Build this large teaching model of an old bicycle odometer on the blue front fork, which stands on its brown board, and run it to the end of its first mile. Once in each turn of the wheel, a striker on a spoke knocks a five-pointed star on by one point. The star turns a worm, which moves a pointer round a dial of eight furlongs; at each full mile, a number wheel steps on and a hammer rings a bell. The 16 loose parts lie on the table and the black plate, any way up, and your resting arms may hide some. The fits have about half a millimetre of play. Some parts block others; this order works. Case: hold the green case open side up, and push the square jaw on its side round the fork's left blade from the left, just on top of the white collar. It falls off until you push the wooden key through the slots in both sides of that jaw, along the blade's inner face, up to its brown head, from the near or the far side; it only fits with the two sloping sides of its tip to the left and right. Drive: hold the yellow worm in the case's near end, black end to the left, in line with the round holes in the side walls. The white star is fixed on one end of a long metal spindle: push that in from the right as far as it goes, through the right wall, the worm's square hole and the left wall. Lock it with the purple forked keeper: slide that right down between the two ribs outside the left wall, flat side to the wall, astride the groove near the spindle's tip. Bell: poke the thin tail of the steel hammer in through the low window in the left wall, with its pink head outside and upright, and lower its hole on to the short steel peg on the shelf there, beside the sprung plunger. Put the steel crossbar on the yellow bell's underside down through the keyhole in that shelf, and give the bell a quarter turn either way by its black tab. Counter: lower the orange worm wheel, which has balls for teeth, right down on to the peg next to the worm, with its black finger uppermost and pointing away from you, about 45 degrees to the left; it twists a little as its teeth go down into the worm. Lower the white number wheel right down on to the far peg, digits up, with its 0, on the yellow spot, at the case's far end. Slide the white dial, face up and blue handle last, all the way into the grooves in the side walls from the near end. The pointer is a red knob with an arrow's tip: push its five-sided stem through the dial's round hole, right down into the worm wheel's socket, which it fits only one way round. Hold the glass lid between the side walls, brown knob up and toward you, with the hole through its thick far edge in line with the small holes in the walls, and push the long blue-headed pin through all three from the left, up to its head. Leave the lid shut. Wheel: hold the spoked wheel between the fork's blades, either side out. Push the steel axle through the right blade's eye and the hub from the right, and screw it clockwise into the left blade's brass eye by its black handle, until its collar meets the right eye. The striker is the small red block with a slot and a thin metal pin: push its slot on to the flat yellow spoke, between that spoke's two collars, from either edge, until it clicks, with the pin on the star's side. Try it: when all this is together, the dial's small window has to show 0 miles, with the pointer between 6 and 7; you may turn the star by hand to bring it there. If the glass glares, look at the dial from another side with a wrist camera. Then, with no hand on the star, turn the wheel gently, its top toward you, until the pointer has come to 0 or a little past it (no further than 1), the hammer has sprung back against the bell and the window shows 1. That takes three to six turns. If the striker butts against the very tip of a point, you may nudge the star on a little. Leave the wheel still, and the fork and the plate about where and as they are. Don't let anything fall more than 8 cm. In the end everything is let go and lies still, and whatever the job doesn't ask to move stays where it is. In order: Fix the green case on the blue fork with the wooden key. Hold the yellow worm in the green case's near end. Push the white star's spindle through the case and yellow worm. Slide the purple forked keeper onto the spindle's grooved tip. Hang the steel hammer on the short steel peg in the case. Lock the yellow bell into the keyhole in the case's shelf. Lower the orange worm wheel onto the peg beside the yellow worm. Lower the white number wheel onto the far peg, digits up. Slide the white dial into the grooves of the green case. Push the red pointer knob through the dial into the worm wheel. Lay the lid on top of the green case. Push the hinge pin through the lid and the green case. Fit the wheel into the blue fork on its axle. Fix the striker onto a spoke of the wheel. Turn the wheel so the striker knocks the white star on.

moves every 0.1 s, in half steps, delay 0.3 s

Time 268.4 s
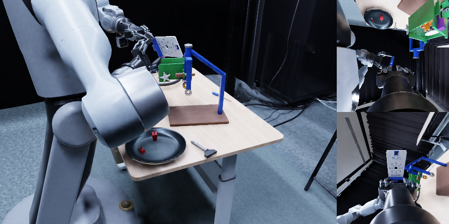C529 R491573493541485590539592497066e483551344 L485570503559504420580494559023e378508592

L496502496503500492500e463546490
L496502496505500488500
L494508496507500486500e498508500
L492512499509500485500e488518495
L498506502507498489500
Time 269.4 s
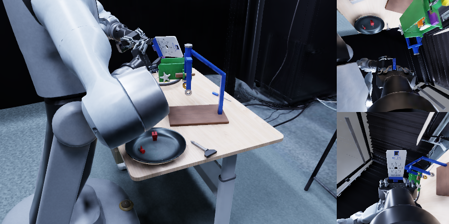C529 R491573493541485590539592497066e483551344 L482573502561501421576471558023e368520590

hold
hold
L511498485
L520498473
L518494467
L514496475
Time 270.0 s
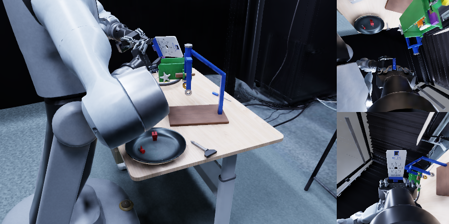C529 R491573493541485590539592497066e483551344 L482573502562501421576471559023e369520590

L509498483
L507500486
L507500486e510510503
L505500486e504514502
L507498489
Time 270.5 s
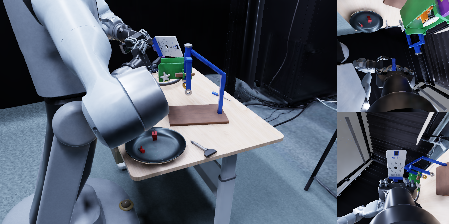C529 R491573493541485590539592497066e483551344 L487573497561501421576470558023e380517594

L509498487
L507500486
L503502490
L500502496
Le492508499
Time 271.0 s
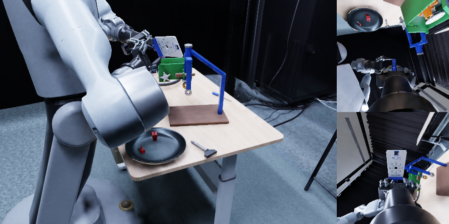C529 R491573493541485590539592497066e483551344 L489573494561501421576470558023e383518594

L500500498500500502477e492508499
L502500500498500502477
L500500498500502500487
L500500498500500500491
L500498498500500500491
